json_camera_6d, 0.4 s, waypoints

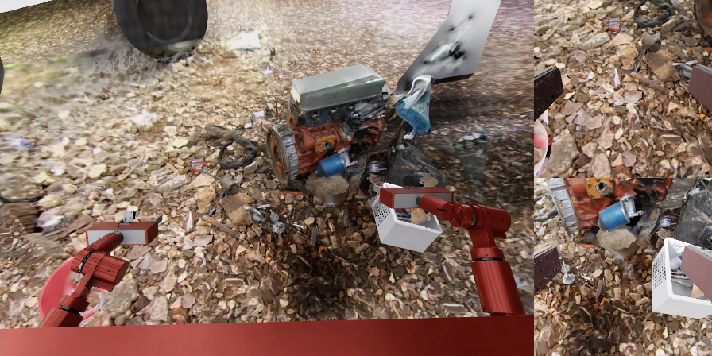R 412 32 839, 0 -16 99, 100 -2 0, 94. L -408 135 848, -3 -14 99, 100 0 3, 94. Base. Camera 1375, -2 -62 -78
{"right": {"position": [0.412, 0.032, 0.839], "rotation": [-0.022, -0.987, -0.161, 1.000, -0.022, -0.001], "gripper": 0.094}, "left": {"position": [-0.408, 0.135, 0.848], "rotation": [0.002, -0.989, -0.145, 0.999, -0.003, 0.033], "gripper": 0.094}, "base": [0.000, 0.000, 0.000]}

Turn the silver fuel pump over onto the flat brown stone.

{"right": {"position": [0.412, 0.032, 0.839], "rotation": [-0.022, -0.987, -0.162, 1.000, -0.022, -0.001], "gripper": 0.094}, "left": {"position": [-0.408, 0.135, 0.848], "rotation": [0.002, -0.989, -0.145, 0.999, -0.003, 0.033], "gripper": 0.094}, "base": [0.016, 0.011, -0.008]}
